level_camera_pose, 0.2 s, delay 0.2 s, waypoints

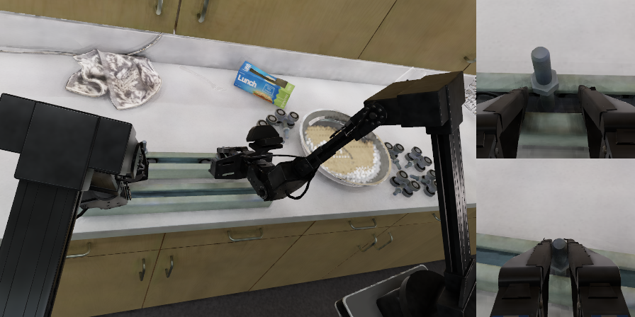R 152 618 558, -39 45 80, 91 4 42, 11. L -105 660 507, -21 52 82, 97 0 25, 40. Camera 710, 23 73 64, 96 -30 0
R538655390461545580591504542011 L474665377479552582597500525040

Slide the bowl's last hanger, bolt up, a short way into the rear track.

R534655390462545581591502541000 L474671373479558579597501525040
